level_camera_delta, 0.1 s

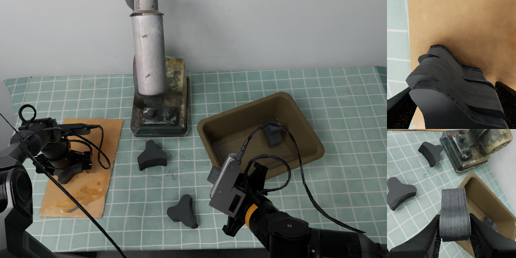R 58 619 182, -30 74 61, 44 -46 77, 32. L -377 819 290, -11 99 -4, 99 12 11, 91. Camera 853, -2 89 45, 100 3 0

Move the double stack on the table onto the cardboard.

R500500500500500500496 L500474499500500500501
